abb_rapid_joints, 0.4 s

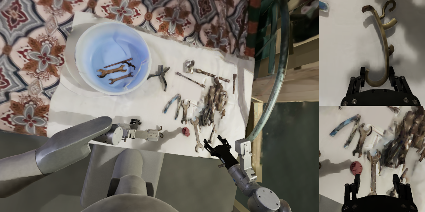R joints -49 28 22 -125 7 39 34, 261 -315 151, 54 26 -80, 43 -90 0, 64. L joints -8 31 60 -98 13 41 -39, 229 13 20, 5 -44 -90, -99 -10 0, 43. Camera 309 72 713, 7 -19 -98, 24 -95 21
T_ROB_R: MoveAbsJ [-49.4,27.7,21.8,-124.7,7.1,38.8,33.8], vmax, fine, tool0;
T_ROB_R: g_MoveTo 63.9;
T_ROB_L: MoveAbsJ [-7.8,31.0,60.2,-98.3,12.6,41.5,-39.4], vmax, fine, tool0;
T_ROB_L: g_MoveTo 43.1;

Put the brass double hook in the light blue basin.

T_ROB_R: g_MoveTo 64.7;
T_ROB_L: MoveAbsJ [-6.4,39.3,53.9,-112.9,9.2,44.9,-40.1], vmax, fine, tool0;
T_ROB_L: g_MoveTo 0.0;
